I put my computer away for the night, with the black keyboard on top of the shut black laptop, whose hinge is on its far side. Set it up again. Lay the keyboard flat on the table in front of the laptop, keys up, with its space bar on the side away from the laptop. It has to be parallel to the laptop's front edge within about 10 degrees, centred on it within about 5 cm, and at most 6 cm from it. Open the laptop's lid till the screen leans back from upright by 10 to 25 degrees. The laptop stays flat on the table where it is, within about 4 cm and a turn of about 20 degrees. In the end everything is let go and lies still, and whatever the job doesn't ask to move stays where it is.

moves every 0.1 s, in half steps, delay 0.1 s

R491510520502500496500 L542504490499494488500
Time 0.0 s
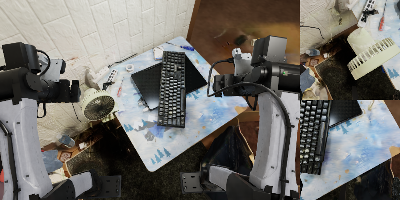C562 R568629330499588547600500503094 L431629325498589545600501503094

R482522541506498492500 L581506480499488476500
R473532559507498490500 L611506480500484468500
R472536570509498487500 L615498480506478464500
R468538586515500485500 L611500484508472462500
R463540594517500483500 L610506488508468462500
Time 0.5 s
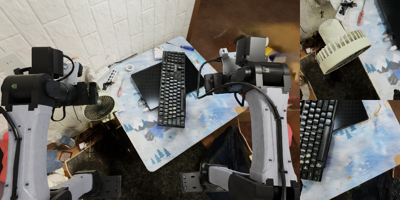C562 R562634336499588548599496509094 L448633322509590543599488506094

R452546611521498481500 L608510496506466460500
R446550625525498479500 L606510504508464460500
R441556639529494474500 L605514513508462460500
R438556647531492472500 L609516518510462457500
R434548654535492472500 L622536528508462454500
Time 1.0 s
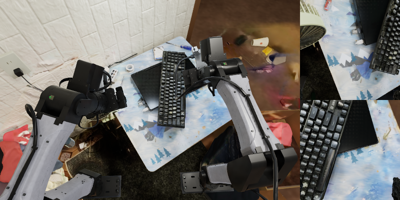C562 R549648356504584553597484518094 L472640319523588542593467518094

R430540656537492472500 L632552537507460450500
R434536648537492474500 L643566545509460447500
R435528644537492476500 L649570554511458443500
R443508633537492478500 L643568561513460445500
R448494623535492482500 L636562565513462445500
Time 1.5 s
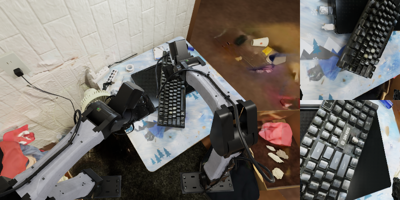C562 R535666380511578562591468525094 L498659320536583543578448534094

R461484596531494486500 L607532560516468453500
R472480574525496489500 L585510554518474459500
R486478545518500493500 L554482541516482469500
R493478526512502495500 L532472528513488479500
R497478518510502497500 L515474519509492487500
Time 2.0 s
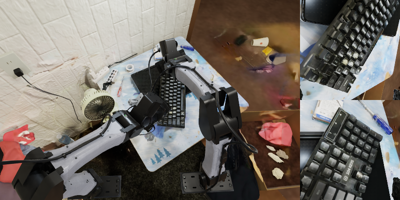C562 R529669392512571570588460525094 L514670326546573550561433542094

R497480516508502498500 L509482514508496494500
R497480516508502498500 L507486512508496496500
R497480516508502498500 L507486510506498498500
R497480516508502498500 L505488510506498498500
R497480516508502498500 L505488510506498498500
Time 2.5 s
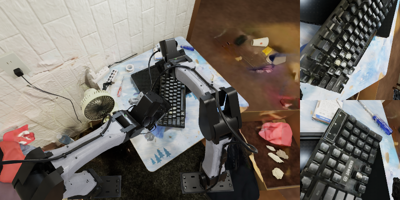C562 R529669392512570570588460525094 L515669327547571552558431542094

R497484514508502498500 L505488510506498498500
R496494508 L505488510506498498500
R496500504 L505488510506498498500
R496502502 L505488510506498498500
L504488508506498498500
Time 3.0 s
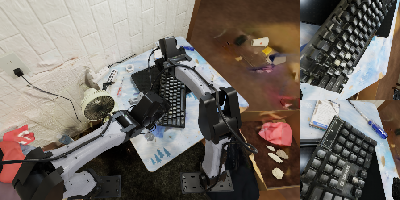C562 R529666394513568572588459523094 L515669327547571552558431542094

L502490508
L502492506
L502494504
R498504502 L502496502
L502496502
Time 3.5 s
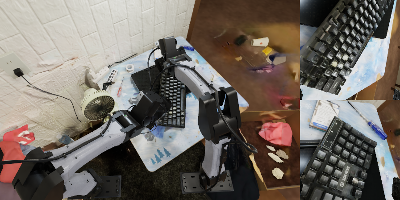C562 R528666394513568573588459523094 L515668328547570553558430542094

L502496502
L502496502
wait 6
R500530534494502498500 L500496500500500500460
R498558568488502497500 L500496500500500500460
R495574588488502497500 L500496500500500500460
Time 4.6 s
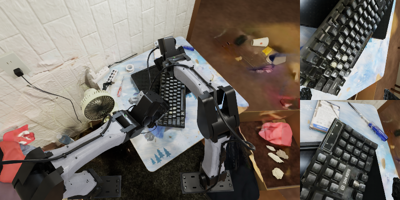C562 R527668398513567573588458523094 L515668328547570554557429541065

R498582578486500497500 L500496500500500500461
R507572566488498497500 L500496500500500500471
R513560565492496500500 L500496500500500500490
R517550555494496502500 L502496500
R518548545494496504500 L502496500
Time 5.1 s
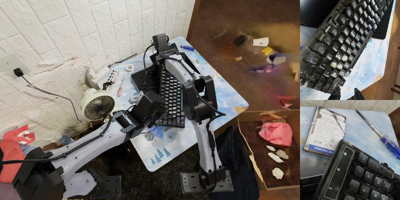C562 R524682416514568572587457524094 L515668328547570554557429541017

R519522527498496506500 L502496500
R521494517504496508500
R532484508504498506500
R546486504504502504500 L502500500
R584496490496518496500 L506512498
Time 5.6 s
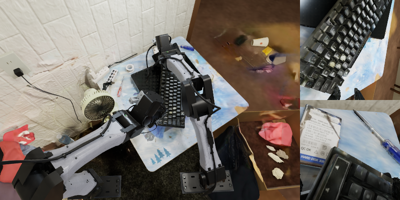C562 R527687421515568572587456523094 L515667328547569554557429541017

R615494480490536493500 L510526497
R633486473489542491500 L510540497500496502500
R653484470487548489500 L510548499500494500500
R660490460485548489500 L510556497500494502500
R660496450483548489500 L510564493500494502500
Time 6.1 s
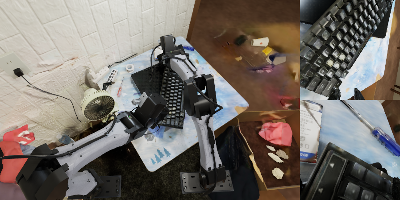C562 R536688420522568570589457514094 L518670327547569555557429541017

R653498442481546489500 L543554484502494498500
R645502434482544491500 L577544474504496494500
R637508431480542491500 L592540463504496494500
R630508429480542491500 L588538463504494494500
R619514438478538491500 L559546473504490494500
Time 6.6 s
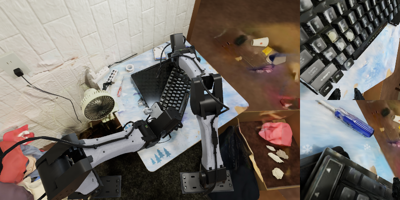C562 R551687418533568565590457499094 L530681320546571553560431540017

R613520446478536491500 L533564478502488496500
R607518446478534491500 L498568496500494500500
R605516448477534489500 L474570507498500502500
R599516447478536491500 L429554514493508512500
R595516445480538491500 L399540517487514521500
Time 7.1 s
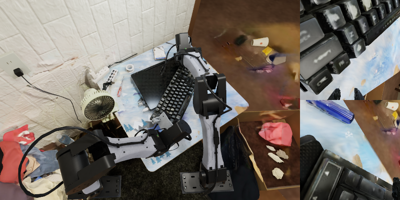C562 R560688415541570558590457489094 L536691316546570554558430541017

R589520441480540493500 L377528530485518527500
R585530433478540493500 L362526537488518533500
R574530428476540495500 L364520549492520534500
R566526426476542497500 L371518553492522536500
R570526418474544497500 L382532544488526539500
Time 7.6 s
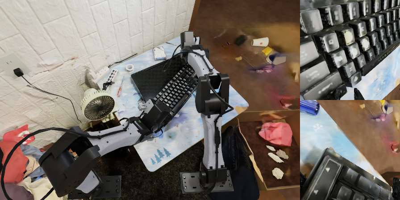C562 R569686412551570550586457473094 L519688331545572553563433539016

R574526412474546495500 L401540531482532537500
R570522416476544495500 L415544522480536535500
R560518423480540497500 L425544520478538531500
R535478450484514503500 L431544516478538531500
R517438473486490509500 L435544511478536531500
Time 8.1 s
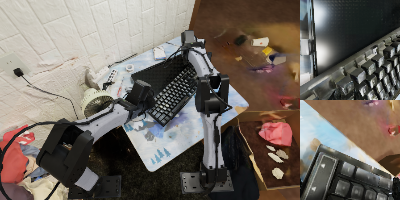C562 R572686408555573541582460459094 L503686346538578549576443532016

R519428481493472516500 L442546505478534533500
R521420487503460526500 L454536504479534529500
R529420472510448548500 L480514469477530519500
R528416468515436565500 L499498434472526509500
R525432445511430588500 L495466434474520503500
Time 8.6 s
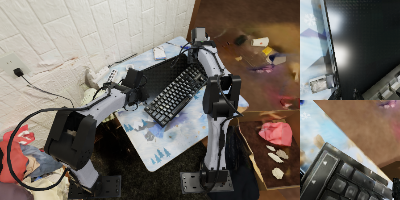C562 R575680405536580548593473475094 L494689353530587540588459524016

R514452425503426602500 L484432455480514501500
R493468434506426608500 L478416501488512493500
R469476440506426610500 L473422529491512488500
R449472451507436596500 L461446556491510486500
R446476459506448582500 L460474570489510487500
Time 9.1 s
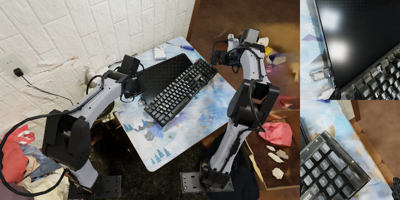C562 R589673397477580556597524506094 L492674357533587538588458521016

R448490459497466556500 L471500554492508492500
R458490464494482534500 L482508531496504496500
R466486472493490522500 L494510498494506498500
R475484475495494518500 L502508492494506498500
R477484475495494518500 L501512490492506498500
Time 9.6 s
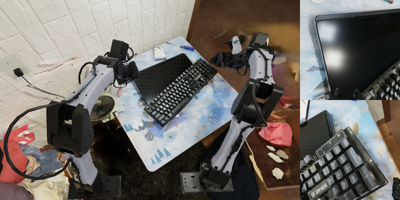C562 R587674395455572552589541519094 L486669370534584541586455521016

R477484477495494518500 L501516486490506499500
R477484477495494518500 L501518486490506499500
R477484477495494518500 L501520484490506499500
R477484477495494516500 L501522484490506499500
R479484477495494516500 L501522484490506499500
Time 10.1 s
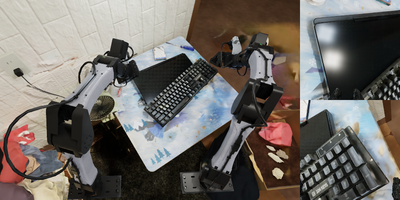C562 R586674395455572552589542520094 L486669371534584542586454521016

R479484477495494516500 L501522484490506499500
R481484479495496516500 L501522484490506499500
R479484479495496516500 L501522484490506499500
R479482479495496516500 L501520484490506499500
R481482479495496516500 L501518484490506499500
R481482479497496516500 L501514488492504498500
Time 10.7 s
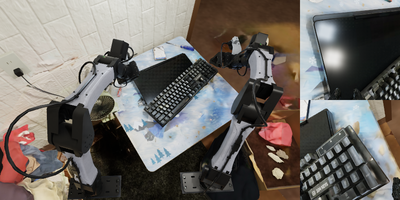C562 R586674395454572552589542520094 L486670370535585540587454520016

R481484479495496516500 L501508490494502498500
R481482479497496516500 L500506492
R481482479497496516500 L500504494
R481482479497496516500 L500504494
R479484479497496516500 L502504494
R479484479495496516500 L502504494
R479484481495496516500 L502504494
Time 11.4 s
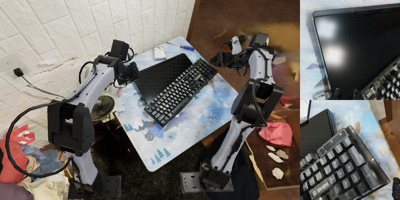C562 R586674395454572552588542520094 L486671369536585538587455520016

R481484481495496514500 L500504496
R483484483497496514500 L500504496
R483484485499496514500
R483484487499496512500
R483484485497496512500
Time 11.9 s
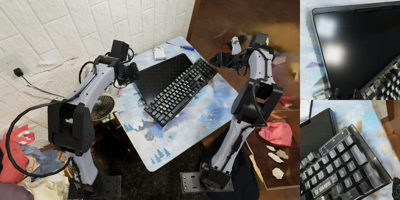C562 R585674394453572551588543520094 L487671368536585537587454520016

R483484485497496512500
R485484485497496512500
R485484487499496512500
R485484487499496512500
R483484487499496512500
R483484487499496512500
R483486487499496512500
R483486485497496512500 L544498456506482504540
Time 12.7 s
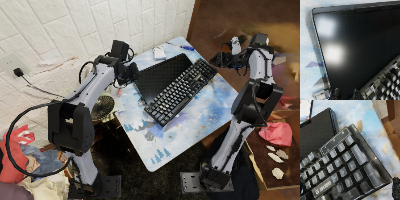C562 R585674394453572551588544520094 L487671368536585537587454520016

R483486485497496512500 L587496411512462505540
R483484485497496512500 L620486382518450507540
R485484487499496512500 L631448395532442504538
R485484487499496512500 L606440428536436502528
R485484487499496512500 L583460438530432502510
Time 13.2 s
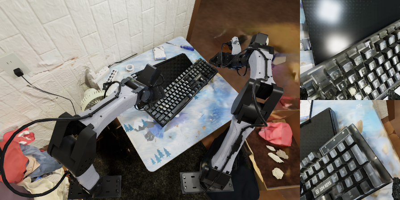C562 R585674394453572551588544520094 L509676343526589537588463529088

R483484487499496512500 L579480438524434503500
R483484487499496512500 L583488436522438501500
R483484487499496512500 L577504444518448501500
R483486485497496512500 L562514453516454501500
R485486485497496512500 L533526478516462499500
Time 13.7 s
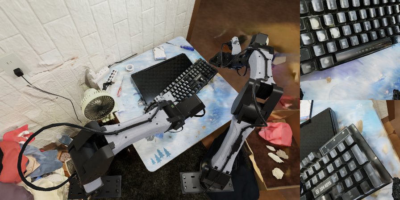C562 R585674394453572551588544520094 L532677325515586549580461545093

R485484485499496512500 L518534495516470497500
R485484487499496512500 L504538508516478495500
R483484487499496512500 L503548510516484497500
R483486487499496512500 L497550516514488497500
R483486487497496512500 L495544526514492497500
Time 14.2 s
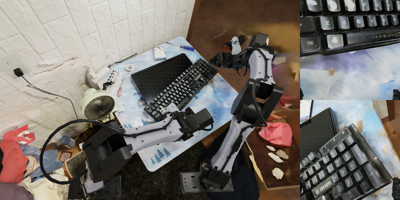C562 R585674394453572551588544520094 L535687321508586551576462553093

R483486485497496512500 L497518524514492495500
R485484485497498512500 L503496520514492495500
R485484487499498512500 L505488518514492495500
R485484487499498512500 L501488516512492497500
R485486485497498512500 L501488518512492497500
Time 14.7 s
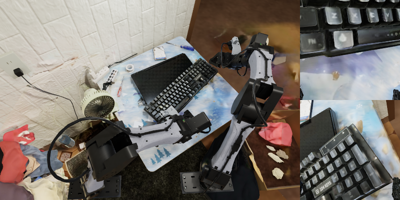C562 R585674394453572551588544520094 L535692321508586551575461553093

R485486485497498512500 L499488518512492497500
R485486485497498512500 L501488518512492497500
R485486485497498512500 L501488518512492497500
R485486485497498512500 L501488518512492497500
R485486487499498510500 L501488516512492497500
R487486491498498508500 L501488516512492497500
R492488492 L501490516512494497500
R496490494 L501490516510494497500
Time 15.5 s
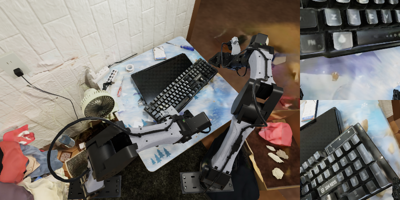C562 R584673393449570550586547521094 L535692321508585551575461553093

R498490496 L499490514510494497500
R498490496 L499492514510494499500
R498490498 L499492512510494499500
R498490498 L499492514510494499500
R498490498 L499492514510494499500
R498490498 L499492514510494497500
R498490498 L499492514510494497500
R500490498 L499492512508494500500
R500490498 L497492512508494500500
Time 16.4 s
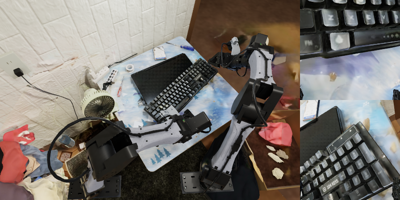C562 R583673393448570549585548521094 L535692321509585552575460553093

R500490498 L497492512508494500500
R500490498 L497492512508494500500
R500490498 L499492510508494500500
R500490498 L499492510508496500500
R500490498 L499494510508496500500
R500490498 L499494510508496500500
R500490498 L499494510506496500500
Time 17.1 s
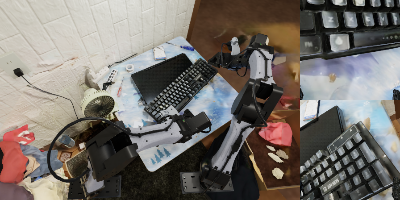C562 R583673393448570549585548521094 L535691322508584553574460553093

R500490498 L499494510506496500500
R500490498 L498494508506496500500
R500490498 L500494508506496500500
R500492500 L498494508506496500500
R502492500 L498494508506496500500
R500492500 L498494508506496500500
R502490500 L498494508506496500500
R502492500 L489498529510496499500
R502492500 L483502549512496499500
R502490500 L475498549510496499500
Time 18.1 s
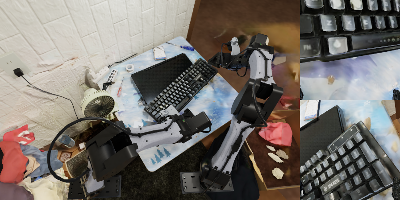C562 R583673393448570549585549521094 L535691323508583555573458553093

R502490500 L464494544506498504500
R502490500 L464494530504502506500
R502490500 L465492522504506506500
R502490500 L455488528504508504500
R502492500 L446482535504510502500
